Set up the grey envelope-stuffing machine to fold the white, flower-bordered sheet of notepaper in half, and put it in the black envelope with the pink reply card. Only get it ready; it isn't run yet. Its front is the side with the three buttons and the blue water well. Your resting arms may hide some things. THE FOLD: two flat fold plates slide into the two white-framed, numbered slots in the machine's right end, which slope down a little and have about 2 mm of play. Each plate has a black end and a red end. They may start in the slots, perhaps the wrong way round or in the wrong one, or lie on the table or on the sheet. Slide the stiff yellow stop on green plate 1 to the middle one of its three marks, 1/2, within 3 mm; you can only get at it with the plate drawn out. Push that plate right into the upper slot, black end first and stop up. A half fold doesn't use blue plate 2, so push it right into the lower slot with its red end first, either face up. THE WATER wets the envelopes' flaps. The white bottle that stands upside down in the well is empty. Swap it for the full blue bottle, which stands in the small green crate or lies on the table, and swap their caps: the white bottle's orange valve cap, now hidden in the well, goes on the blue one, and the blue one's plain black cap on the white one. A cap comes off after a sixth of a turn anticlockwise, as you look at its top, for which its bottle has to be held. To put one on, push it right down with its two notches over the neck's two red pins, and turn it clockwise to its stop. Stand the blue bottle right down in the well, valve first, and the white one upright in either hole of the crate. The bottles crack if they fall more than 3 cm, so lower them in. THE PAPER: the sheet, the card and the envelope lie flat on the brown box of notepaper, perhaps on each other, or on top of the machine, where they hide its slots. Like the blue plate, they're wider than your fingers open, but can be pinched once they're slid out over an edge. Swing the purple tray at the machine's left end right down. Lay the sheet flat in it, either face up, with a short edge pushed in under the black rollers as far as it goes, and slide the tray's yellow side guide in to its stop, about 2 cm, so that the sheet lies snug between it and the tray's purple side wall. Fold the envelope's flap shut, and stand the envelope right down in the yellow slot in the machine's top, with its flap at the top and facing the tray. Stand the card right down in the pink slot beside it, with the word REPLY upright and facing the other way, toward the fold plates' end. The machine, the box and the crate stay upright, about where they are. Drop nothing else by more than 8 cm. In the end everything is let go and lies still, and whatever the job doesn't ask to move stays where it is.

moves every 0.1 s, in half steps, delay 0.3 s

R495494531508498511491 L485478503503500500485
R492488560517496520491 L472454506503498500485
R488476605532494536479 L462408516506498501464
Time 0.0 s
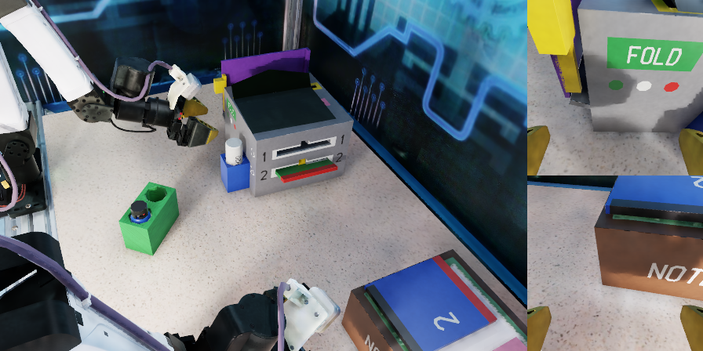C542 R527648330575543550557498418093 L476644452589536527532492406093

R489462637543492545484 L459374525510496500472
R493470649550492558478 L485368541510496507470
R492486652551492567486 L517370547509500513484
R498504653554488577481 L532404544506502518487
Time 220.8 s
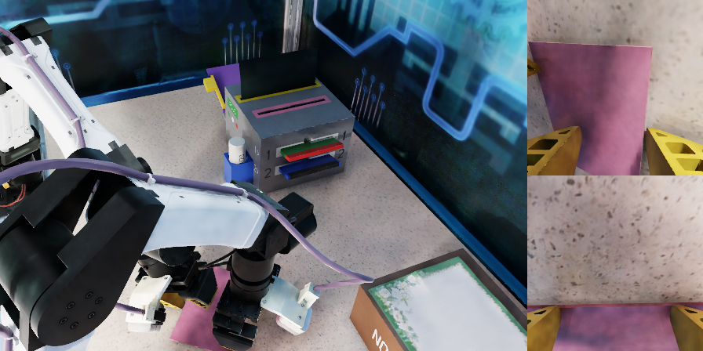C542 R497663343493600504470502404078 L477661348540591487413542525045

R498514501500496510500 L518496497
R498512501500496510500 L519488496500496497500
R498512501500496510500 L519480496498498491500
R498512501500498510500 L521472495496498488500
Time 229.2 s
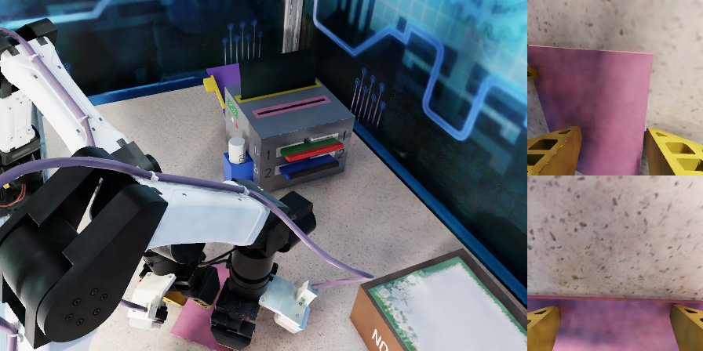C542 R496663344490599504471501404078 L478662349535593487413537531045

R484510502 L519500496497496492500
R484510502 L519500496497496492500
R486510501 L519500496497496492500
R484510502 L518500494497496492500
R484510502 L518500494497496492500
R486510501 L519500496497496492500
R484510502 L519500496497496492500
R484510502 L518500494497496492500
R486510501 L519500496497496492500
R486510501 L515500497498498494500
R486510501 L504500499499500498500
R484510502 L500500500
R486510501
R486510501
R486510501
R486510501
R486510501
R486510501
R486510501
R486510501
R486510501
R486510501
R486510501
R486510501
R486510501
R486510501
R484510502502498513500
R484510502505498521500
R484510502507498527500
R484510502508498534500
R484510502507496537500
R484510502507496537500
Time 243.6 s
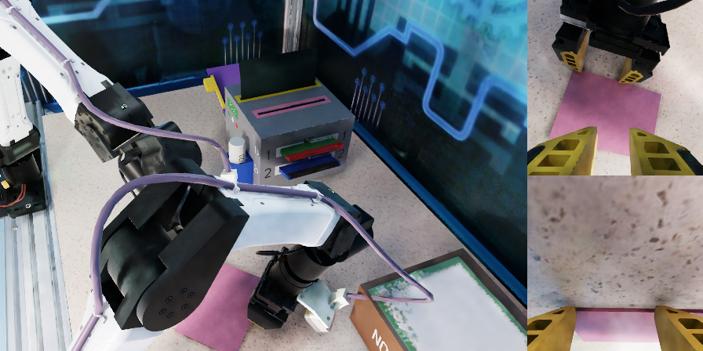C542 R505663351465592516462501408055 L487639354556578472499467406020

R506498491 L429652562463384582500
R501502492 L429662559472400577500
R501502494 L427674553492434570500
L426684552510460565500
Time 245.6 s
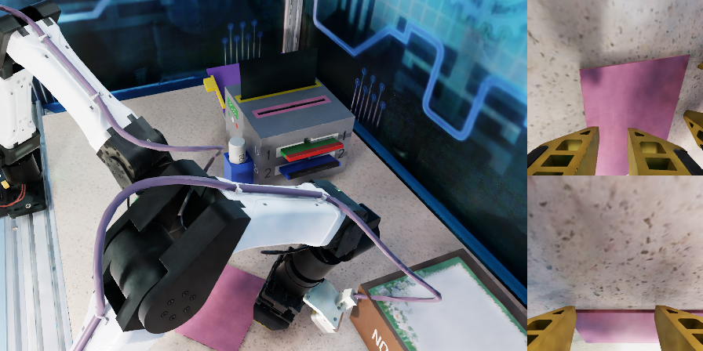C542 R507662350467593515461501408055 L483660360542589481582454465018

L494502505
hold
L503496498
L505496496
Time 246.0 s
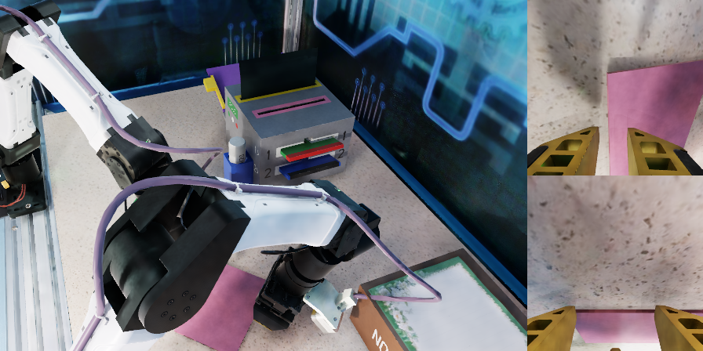C542 R507662350467593515461501408055 L480661362537591484584459464018

L505496496
L505496496
L505496496
L505496496
L505496496
L506496498
R494502502500502500500 L508498497
R489506505 L512502496
R489506505 L511502495
R489510505 L512508493
R488516504500504500500 L512512493
R488520504 L511512495
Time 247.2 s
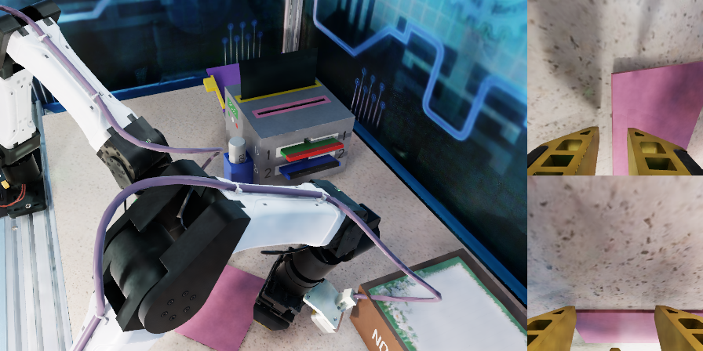C542 R507662350467593515461501408055 L480661362537591484584459464018

R491524504 L511506495
R493518508 L509502496
R493516508 L511500495
R495516506 L511500495
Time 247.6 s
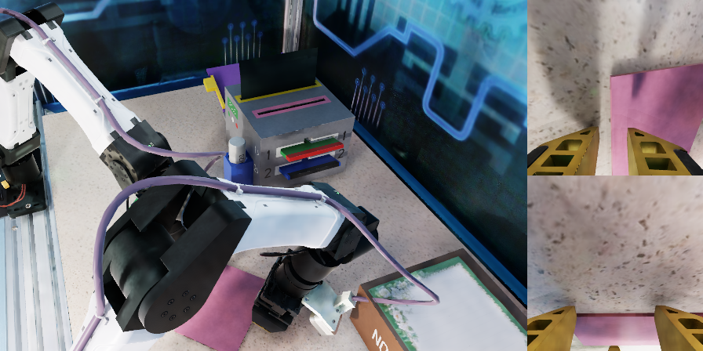C542 R507663350466593514461500408055 L480663362536592484584461464018

R493516508 L511500495
R493516508 L509500496
R495516506 L508500497
R495516506 L506500498
R495516506 L506500498
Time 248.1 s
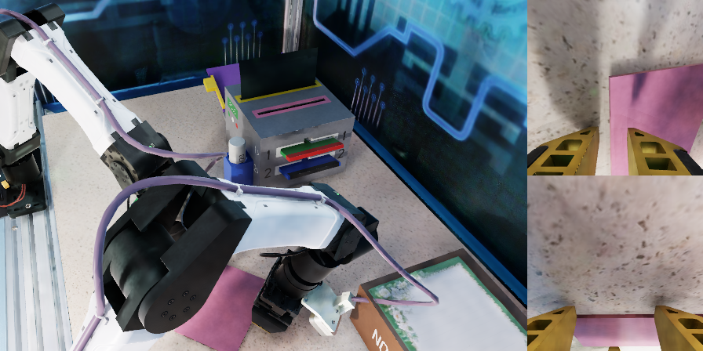C542 R507663350466593515460500408055 L481663362536592484584460464018

R495516506
R495516506
R495516504
R495516504
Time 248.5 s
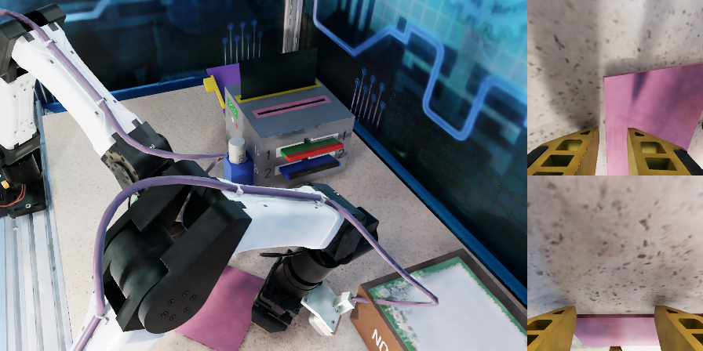C542 R507663350466593515460500409055 L481663361537591483584459464018

R495514504
R495516504
R495516504 L503500500
R495514504 L504500499
R495516504 L506500498
R495516504 L504502499
R495516504 L506502501
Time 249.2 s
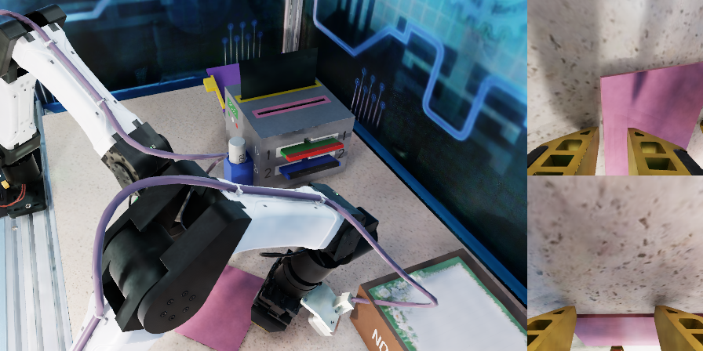C542 R507663350466593515459500409055 L482663361538591483584459464018

R495516504 L506502501
R495516504 L506502501
R495516504 L506502501
R495516504 L507502500
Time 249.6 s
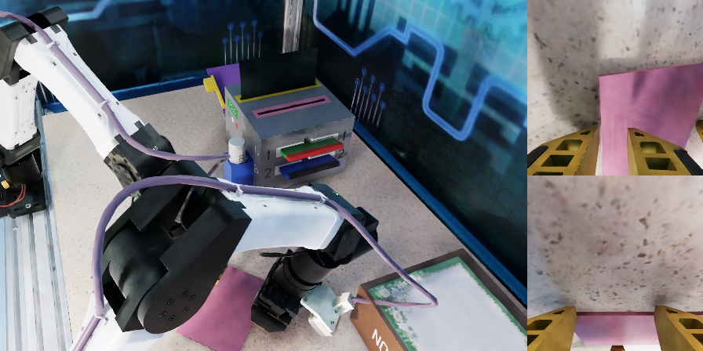C542 R507663350466593515459500409055 L483663360538591483584458464018

R495516504 L510502500
R495516504 L512502499
R495514504 L515502497
R495516504 L515504497
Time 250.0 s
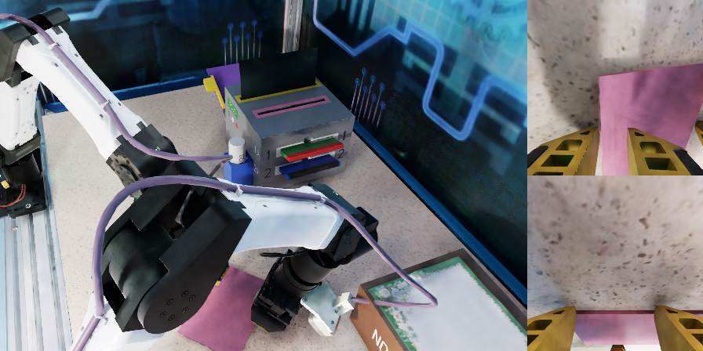C542 R507663350466593515459500409055 L484663360537591484584459464018

R495516504 L518506497
R495516504 L518506497
R495516504 L518506497
R495516504 L518506497
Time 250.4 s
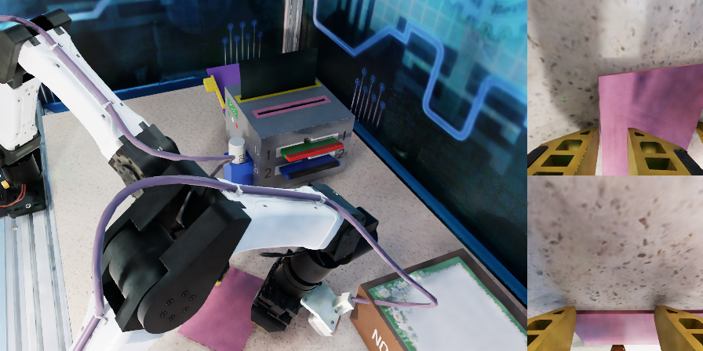C542 R507663350466593515459500409055 L484663360536592484585461463018

R495516504 L515506497
R495516504 L518506497496500495500
R495516504 L518506497496500495500
R495516504 L516506495
R495516504 L515506497
R495516504 L516506498
R495516504 L516506495
R495516504 L518506497
R495516504 L516506498
R495516504 L515506497
R495514504 L520502493496502495500
R495516504 L523500491496502495500
R495516504 L523498491496502495500
R495516504 L523496491495502494500
R495516504 L523494491494500492500
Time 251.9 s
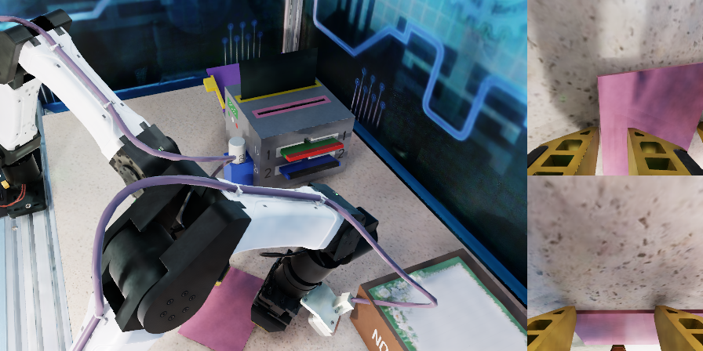C542 R507663350466593516459500409055 L484663360535592485584462462018

R495514504 L523492491493500490500
R495516504 L523490491493500490500
R495516504 L523488491493500490500
R495516504 L523484491492500489500
R495516504 L523480491491500487500
R495516504 L523474491490500483500
R495516504 L523468491489500481500
R495516504 L523464491488500477500
R495516504 L523456491485500473500
R495516504 L526448491483500470500
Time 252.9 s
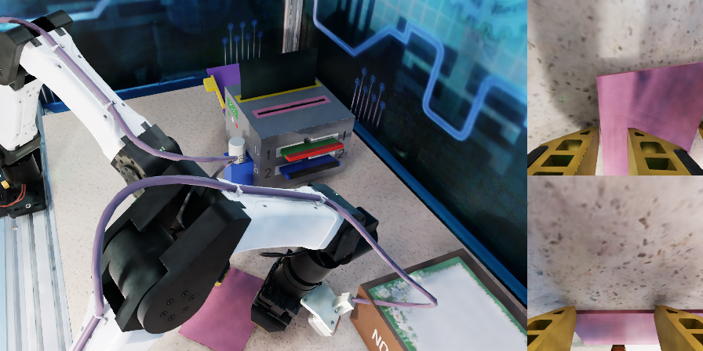C542 R507663350467593516459500409055 L484663360535593485584462462018

R495516504 L527440490484500467500
R495516504 L529434489482500466500
R495516504 L532426486483500463500
R495516504 L535418487482498461500
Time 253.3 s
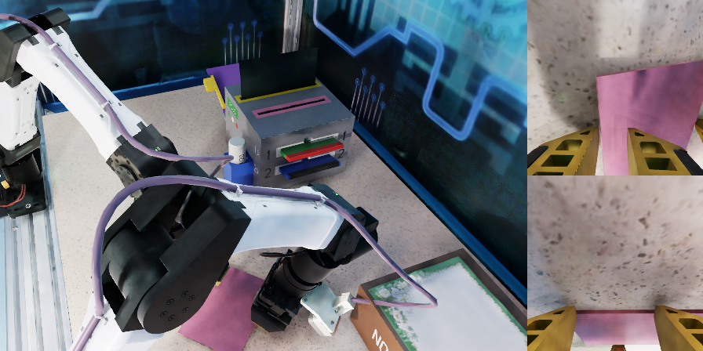C542 R507663350467593516459500409055 L484663360539590482582457462018

R495516504 L538410484479498458500
R495516504 L541402482480498455500
R495516504 L546394481477498452500
R495516504 L549388479478498449500
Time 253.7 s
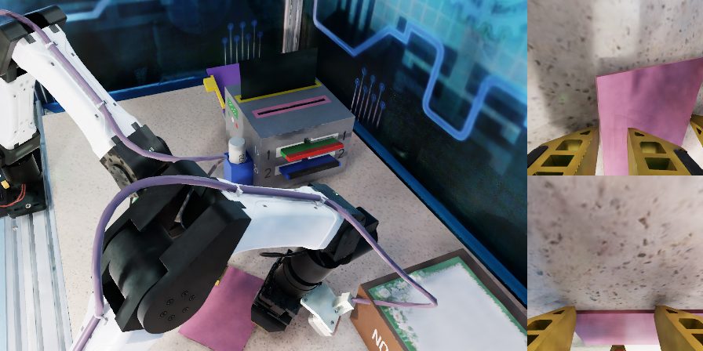C542 R507663350467593516459500409055 L484662360543588479580452464018

R495514504 L553384478477498448500
R495516504 L558378475477498445500
R495516504 L563374474476498443500
R495514504 L563374474478496447500
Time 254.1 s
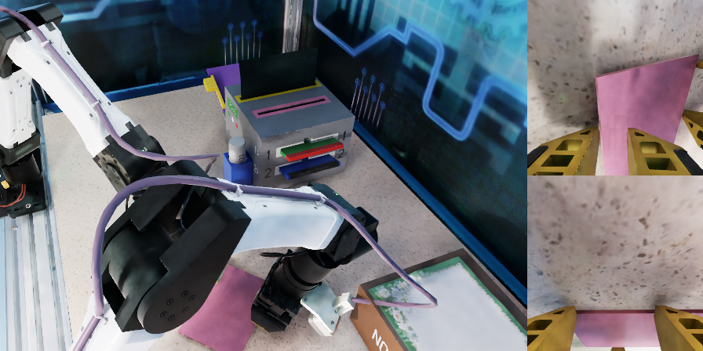C542 R507663350467593516458500409055 L484661360548584476577446465018

R495516504 L563374474478496449500
R495516504 L562374472479496451500
R492516503 L560374473477496452500
R492516503 L560374473477498452500
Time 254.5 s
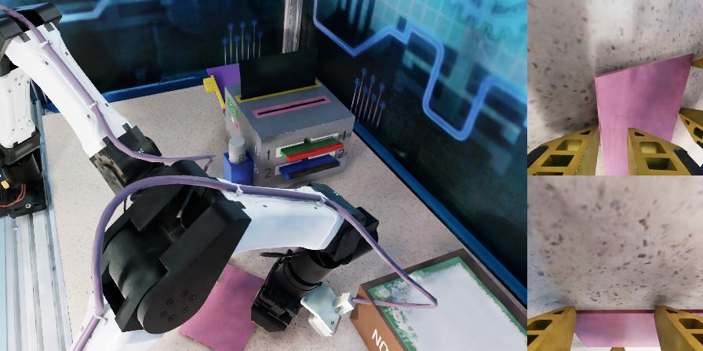C542 R507663350467593516458501409055 L484661360551583476575444465018

R492516503 L559374472477498452500
R492516503 L559374472477498452500
R492516503 L559374472477498452500
R492516503 L559374472477496452500
R492516503 L559374472477496452500
R492516503 L559374472477496452500
R492516503 L559374472477498452500
R492516503 L559374472477498452500
R492516503 L500500500500500500500
R492516503
R492516503 L502496499
R492516503 L503492498
R492516503 L503490498
R492516503 L503490498
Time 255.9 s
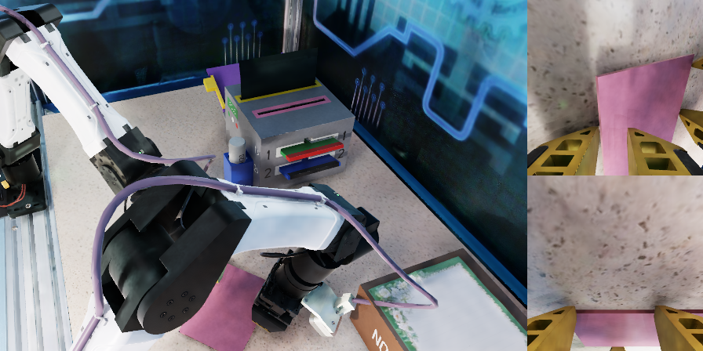C542 R507663350467593516458501409055 L484662360551583476575444465018

R492516503 L502492499
R492516503 L500498500500500500500
R492516503 L500500500
R492516503
R492516503
R492516503
R492516503
R492516503
R492516503
R492516503
R492516503
R492516503
R492516503
R492516503
R492516503
R492516503
R492516503
R492516503 L503500498
R492516503 L506502498501500502500
R492516503 L509500496501500504500
R492516503 L512500493
R492516503 L515500494501498504500
R492516503 L518500491501498504500
R492516503 L517500493
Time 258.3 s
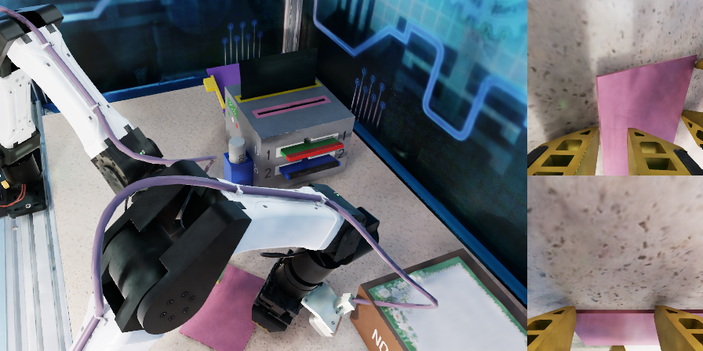C542 R507663350467593516458501409055 L484662360549584477576446464018

R492516503 L517500493
R492516503 L517498493
R492516503 L517494493
R492516503 L517492493
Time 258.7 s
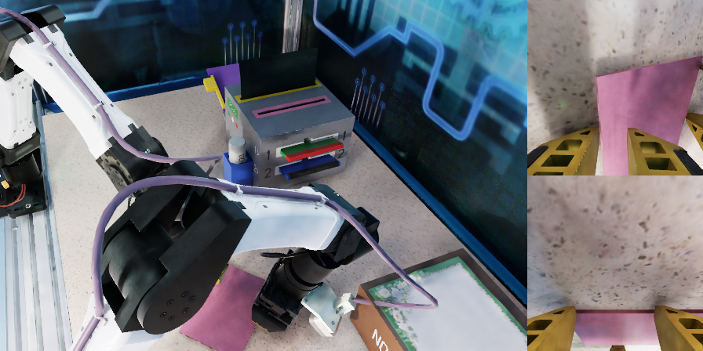C542 R507663350467593516458501409055 L484662360546586479578449463018

R492516503 L518490491496498498500
R492516503 L518488491
R492516503 L517486493
R492516503 L517484493496498498500
R492516503 L518482491
